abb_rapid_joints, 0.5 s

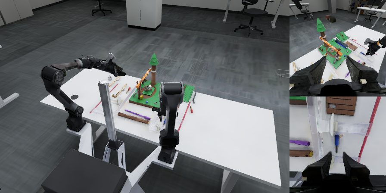R joints 24 91 -37 -1 37 21, 222 -203 54, 1 0 -100, 6 -100 0, 33. L joints -6 68 -48 -62 37 72, 322 132 278, 63 -58 -52, -68 -73 0, 58. Camera -614 -423 926, 72 31 -62, 38 -92 -1
T_ROB_R: MoveAbsJ [24.1,91.1,-36.5,-0.9,37.0,20.6], vmax, fine, tool0;
T_ROB_R: g_MoveTo 32.6;
T_ROB_L: MoveAbsJ [-6.1,68.0,-48.1,-62.3,37.3,71.8], vmax, fine, tool0;
T_ROB_L: g_MoveTo 58.1;

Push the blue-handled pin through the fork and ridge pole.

T_ROB_R: MoveAbsJ [24.6,96.4,-33.7,-1.6,28.7,22.9], vmax, fine, tool0;
T_ROB_R: g_MoveTo 31.4;
T_ROB_L: g_MoveTo 58.4;
